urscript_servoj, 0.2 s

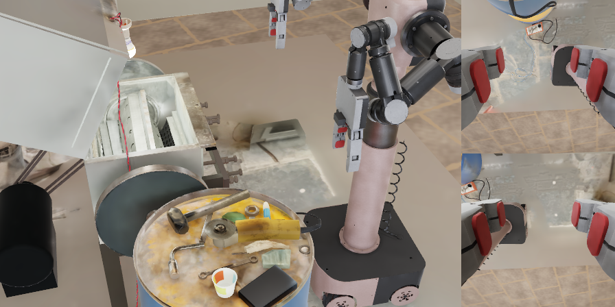R joints -35 73 -115 118 70 -147 -111, 344 -419 246, 2 2 -100, -3 -100 -2, 106. L joints -148 -73 116 -114 -72 148 -70, 334 428 253, -2 1 -100, -1 -100 -1, 106. Torso joints 206. Base. Head 0 39. Camera 957 1776 1378, -15 -78 -61, -98 18 0
servoj([-0.6038, 1.2740, -2.0052, 2.0564, 1.2226, -2.5642, -1.9419]) # right
rq_move(0) # right
servoj([-2.5836, -1.2732, 2.0247, -1.9880, -1.2642, 2.5844, -1.2300]) # left
rq_move(1) # left
set_torso([0.206])
set_base([0.000, 0.000, 0.0000])
set_head([0.0000, 0.6847])

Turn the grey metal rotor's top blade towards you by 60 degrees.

rq_move(0) # left
set_base([0.010, -0.002, -0.0070])
